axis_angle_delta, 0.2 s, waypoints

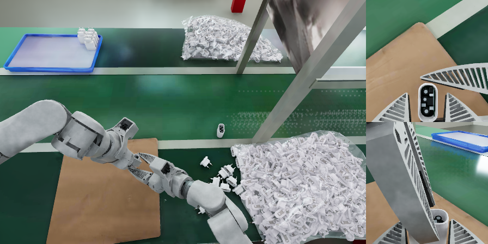R 526 104 80, 52 73 -44, 81 -58 0, 53. L 528 111 103, 21 -14 -97, -57 -82 0, 45. Camera 246 -31 810, 52 -6 -85, -5 -100 4

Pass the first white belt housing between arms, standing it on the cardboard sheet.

right position: 0.0 0.0 0.0; rotation: 0.20 0.49 -0.85 0.1; gripper: 4.7
left position: 0.5 -0.4 -0.5; rotation: -0.53 -0.37 -0.76 0.2; gripper: 3.5
